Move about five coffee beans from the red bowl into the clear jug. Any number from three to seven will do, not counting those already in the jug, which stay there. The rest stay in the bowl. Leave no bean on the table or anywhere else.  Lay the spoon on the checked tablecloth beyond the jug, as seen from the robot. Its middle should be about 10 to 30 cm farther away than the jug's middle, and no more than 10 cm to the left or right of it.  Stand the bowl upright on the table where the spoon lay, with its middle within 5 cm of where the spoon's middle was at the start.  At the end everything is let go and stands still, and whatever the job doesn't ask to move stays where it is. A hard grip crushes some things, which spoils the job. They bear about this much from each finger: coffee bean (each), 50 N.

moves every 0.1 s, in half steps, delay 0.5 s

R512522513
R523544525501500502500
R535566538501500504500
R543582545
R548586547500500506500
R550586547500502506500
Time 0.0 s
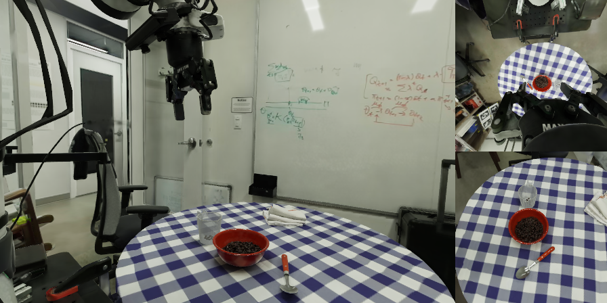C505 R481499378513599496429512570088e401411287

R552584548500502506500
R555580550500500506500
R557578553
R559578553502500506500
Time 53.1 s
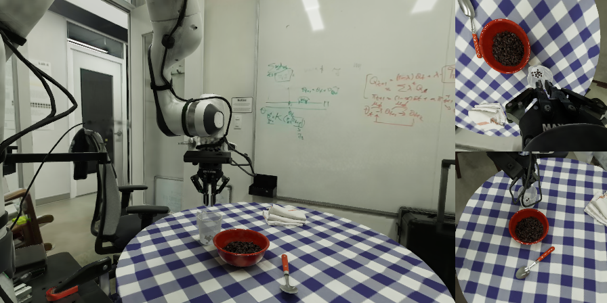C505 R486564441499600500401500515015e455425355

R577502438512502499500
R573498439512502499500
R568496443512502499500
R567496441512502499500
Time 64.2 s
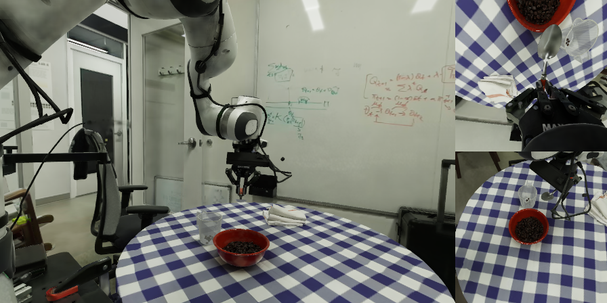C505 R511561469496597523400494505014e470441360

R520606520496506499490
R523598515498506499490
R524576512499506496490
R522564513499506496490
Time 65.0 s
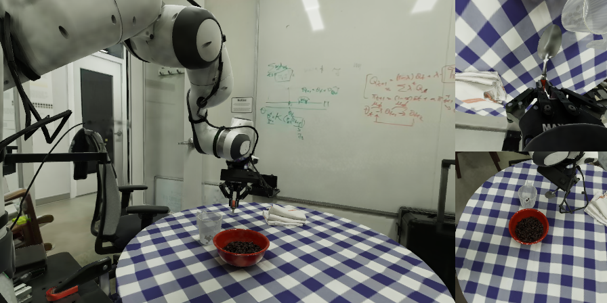C505 R507581480494598521400493503014e470459371

R519532508
R518530506
R518528506
R518530506
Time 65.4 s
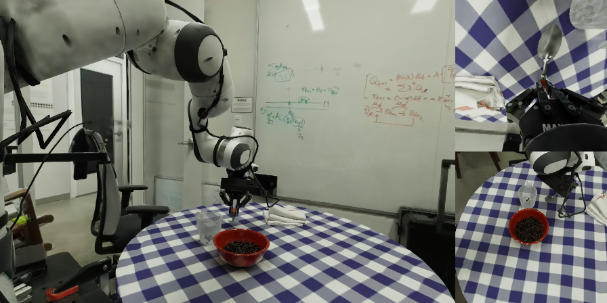C505 R507587480494598521400493503014e471464373

R518530506
R518528506
R518522504
R518516504
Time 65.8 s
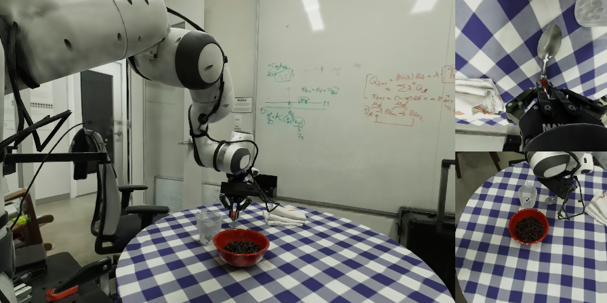C505 R507590480494598521400493503014e471467373

R518512504
R518510504
R518512504
R515512502
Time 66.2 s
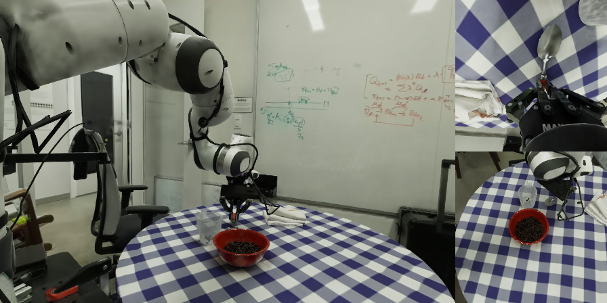C505 R507592481494598521400493503014e471469374

R509510502
R504506501
hold
hold
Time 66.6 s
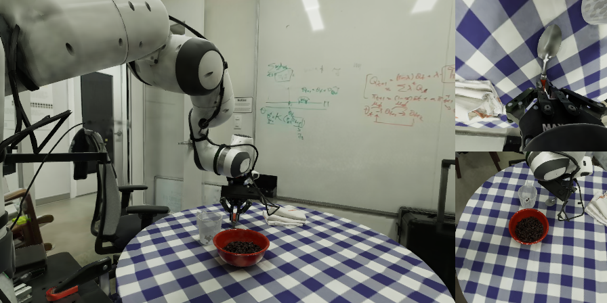C505 R508593481494598521400494503014e471470374

R497500497
R497500495
R497500495
R497500495
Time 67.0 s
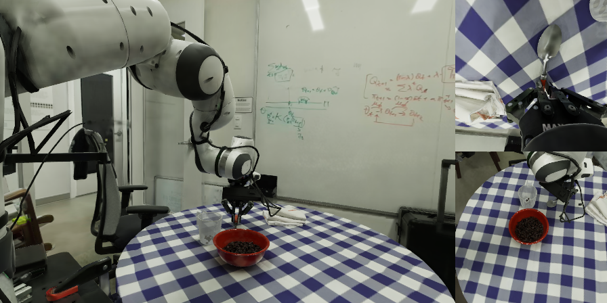C505 R510594481496598521400495504014e471471374

R497500495
R497500495
R497500495
R497500495498500501518
R497500497498500501518
R497500497498500501518
R499498498500500500510
R504498499
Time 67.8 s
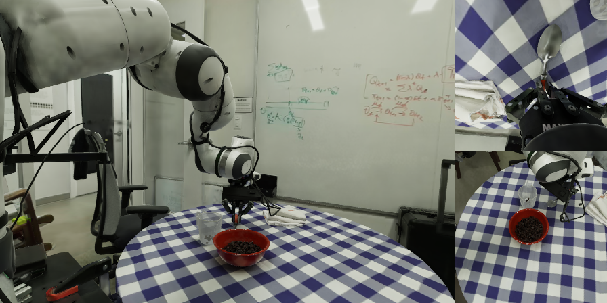C505 R510594482496598521400495505014e471472374

R504498499
R504498499
R504498499
R504498499
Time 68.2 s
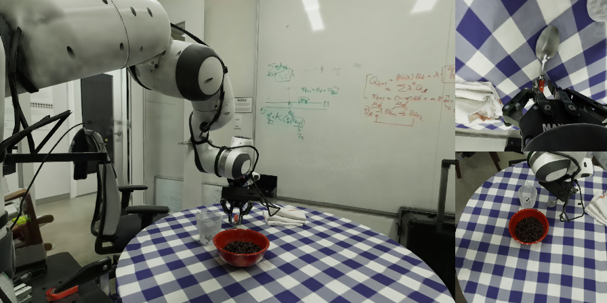C505 R509595481495598520400494505032e471472375

R504498499
R504498499
R502466499
R500434500
R500388494501502502500
R497354482501504504500
R499352442499510511508
R500364405499516519508
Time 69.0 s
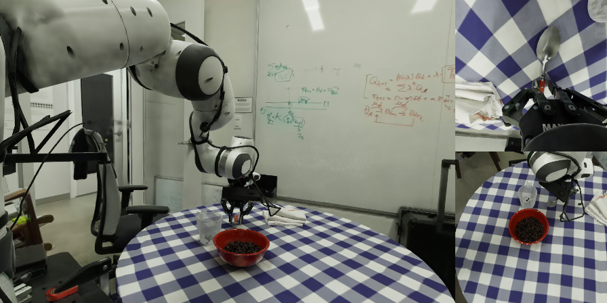C505 R509595481496598520400495505032e471471374

R500408382498520523507
R498446374498520523500
R493472380498520523500
R483484413501512518500
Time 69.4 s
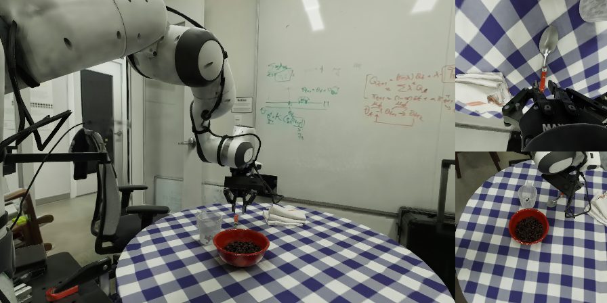C505 R513582482498598521400496506033e471463372

R484486424503512518500
R489484426505512517500
R495484419505514517500
R495482435506510513500
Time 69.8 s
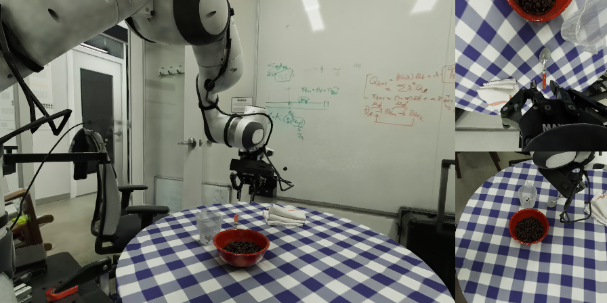C505 R518568467492598521402489518040e474449362

R499482432507512513500
R499480432508512514500
R500480423508514514500
R501482440507510513500
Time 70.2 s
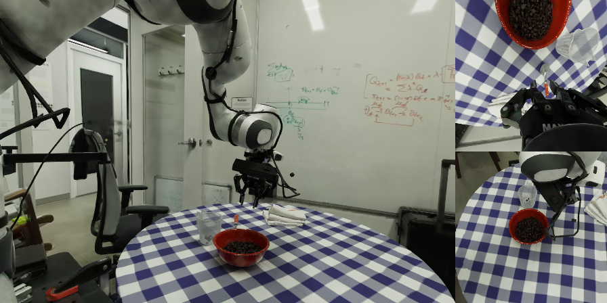C505 R519569452485597520406480528040e476442354

R502482435507512513500
R501482434506512513500
R503480425506514515500
R499480442506510513500
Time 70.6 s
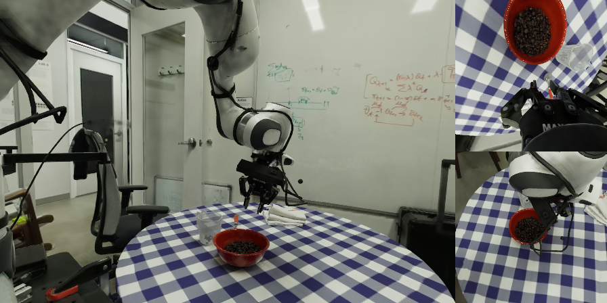C505 R522569442481596521410475535040e478439348

R500478438506510513500
R499478434506512515500
R501478425507514517500
R499478442506510513500
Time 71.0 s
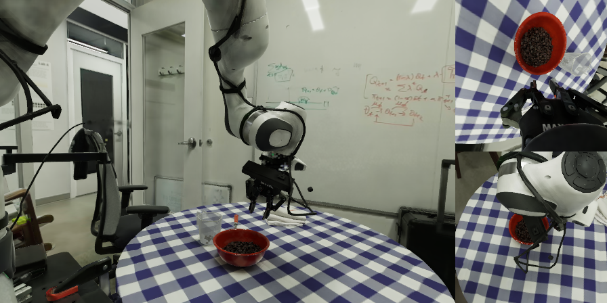C505 R525569430478595523415469543040e480436342

R501480440506510513500
R500482438506512515500
R500484436508512514500
R500484446507510513500
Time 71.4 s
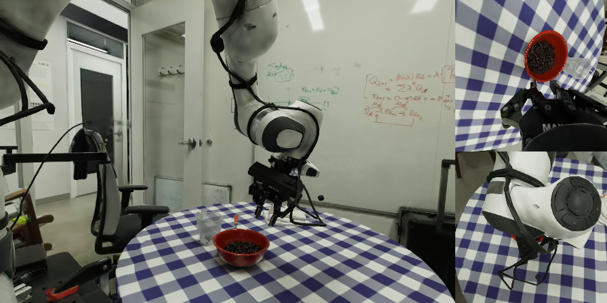C505 R528568417473593525423464552040e481433335

R493500465507508511500
R486510485506504509500
R481518499506502507500
R483520505507502504500
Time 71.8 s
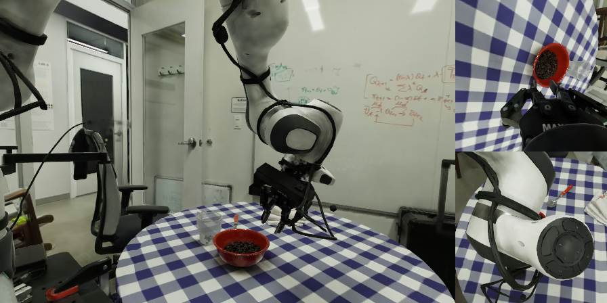C505 R530568406470591527430459558040e481432330

R487522507507502504500
R493522512509500502500
R498522517508500500500
R499520521508498498500
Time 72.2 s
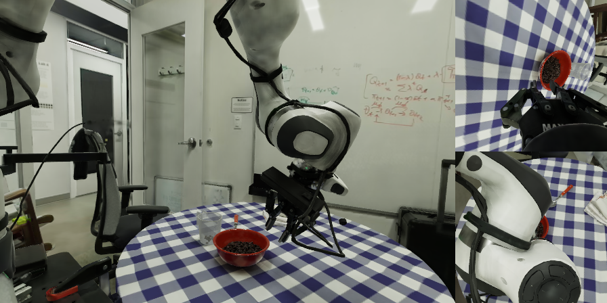C505 R531570399467590529435456562040e482431326

R498520523508498498500
R498518525508498498500
R500512525508498498500
R500508525507498496500
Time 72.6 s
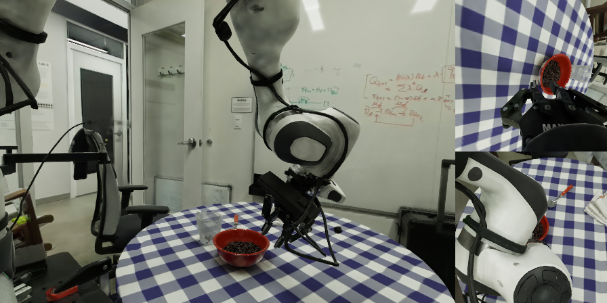C505 R528573398465589529437454563040e483432326

R502504524507498496500
R504502524507498496500
R502502522508498498500
R502502522508498498500
